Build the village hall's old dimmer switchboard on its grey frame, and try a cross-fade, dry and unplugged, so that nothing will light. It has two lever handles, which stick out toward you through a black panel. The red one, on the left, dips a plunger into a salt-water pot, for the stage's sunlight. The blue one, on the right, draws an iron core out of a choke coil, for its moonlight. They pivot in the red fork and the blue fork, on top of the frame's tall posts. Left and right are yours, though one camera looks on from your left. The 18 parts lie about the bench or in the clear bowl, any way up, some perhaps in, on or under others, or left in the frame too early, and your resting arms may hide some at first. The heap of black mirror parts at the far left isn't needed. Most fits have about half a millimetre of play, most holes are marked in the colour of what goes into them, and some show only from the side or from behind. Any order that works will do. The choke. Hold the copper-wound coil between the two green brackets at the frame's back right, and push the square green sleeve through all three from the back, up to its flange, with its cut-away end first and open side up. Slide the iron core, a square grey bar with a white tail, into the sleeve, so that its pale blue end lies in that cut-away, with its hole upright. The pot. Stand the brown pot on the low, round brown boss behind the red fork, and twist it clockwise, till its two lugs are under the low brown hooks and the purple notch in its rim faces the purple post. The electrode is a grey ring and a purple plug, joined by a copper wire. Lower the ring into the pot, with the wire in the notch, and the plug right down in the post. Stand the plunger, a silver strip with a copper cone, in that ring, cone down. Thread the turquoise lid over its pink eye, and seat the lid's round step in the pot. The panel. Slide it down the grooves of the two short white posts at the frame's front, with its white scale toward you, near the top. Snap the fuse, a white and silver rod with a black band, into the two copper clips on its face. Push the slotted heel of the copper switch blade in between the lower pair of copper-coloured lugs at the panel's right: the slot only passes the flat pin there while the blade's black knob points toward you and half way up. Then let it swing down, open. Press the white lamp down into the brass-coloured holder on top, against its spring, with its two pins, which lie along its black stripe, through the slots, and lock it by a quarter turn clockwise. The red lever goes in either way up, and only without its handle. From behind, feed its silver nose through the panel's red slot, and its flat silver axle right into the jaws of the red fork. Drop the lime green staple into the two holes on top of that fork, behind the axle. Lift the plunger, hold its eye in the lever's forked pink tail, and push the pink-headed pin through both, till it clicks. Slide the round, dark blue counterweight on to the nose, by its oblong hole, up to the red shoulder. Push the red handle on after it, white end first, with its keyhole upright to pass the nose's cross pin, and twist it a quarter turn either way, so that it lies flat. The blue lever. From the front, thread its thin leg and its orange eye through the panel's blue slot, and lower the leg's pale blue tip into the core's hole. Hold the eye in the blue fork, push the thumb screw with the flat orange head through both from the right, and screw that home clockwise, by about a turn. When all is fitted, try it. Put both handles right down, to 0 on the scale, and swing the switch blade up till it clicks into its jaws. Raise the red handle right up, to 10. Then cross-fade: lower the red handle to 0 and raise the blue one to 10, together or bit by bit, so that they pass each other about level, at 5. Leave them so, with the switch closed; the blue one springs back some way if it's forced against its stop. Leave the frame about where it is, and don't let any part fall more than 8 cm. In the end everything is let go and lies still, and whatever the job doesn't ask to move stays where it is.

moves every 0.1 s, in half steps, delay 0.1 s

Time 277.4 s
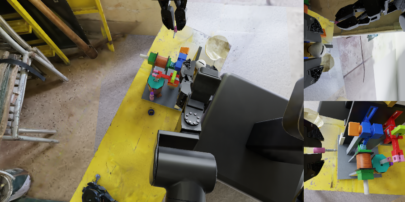C579 R523679352518588456409532527011e592600391 L538654308528550582595499468031e520597174

R487472494497502497490 L499512496498504501490
R487472494497502497490 L500512496498506501490
R484470497497502497490 L499512496496506500490
R486472497497502497490 L499512496496504500490
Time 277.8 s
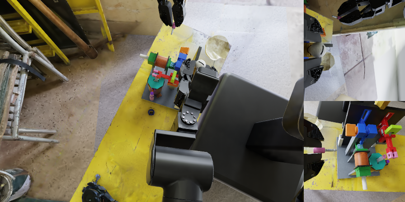C579 R521674353520587455411535529011e589599390 L538654308531550581593499464031e519597175

R490478495 L499512496496504500490
R492480495496502500490 L499512496
R493482494 L499512496498502501490
R493482492497500499490 L499512496
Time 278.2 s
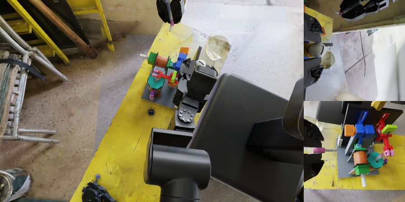C579 R520672353520586454412537531011e588598390 L538654308533550580593499462031e519597175

R493482492 L499512496496502500490
R495488491 L499512496496510500490
R498492494 L499512496496516500490
R498494494e496484500 L499512496498518501490
